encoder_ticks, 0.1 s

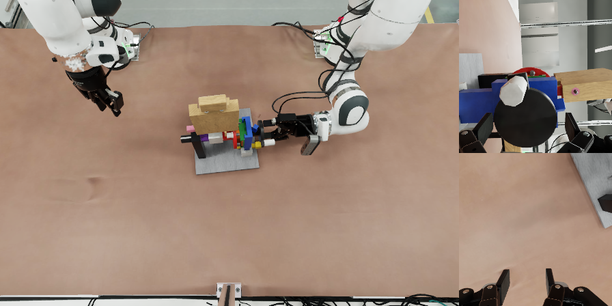R joints -15 -20 38 -135 7 126 -138, 456 -340 303, 16 -6 -99, 40 92 1, 48. L joints -27 29 8 -132 -114 95 73, 466 124 173, 11 -99 0, -5 0 100, 89. Camera 827 30 932, -34 -2 -94, 0 100 -2
1876,1820,2478,511,2124,3486,482,48,1744,2381,2139,550,751,3130,2882,89

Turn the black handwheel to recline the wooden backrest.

1876,1820,2478,511,2124,3486,482,48,1740,2395,2133,564,742,3136,2883,88
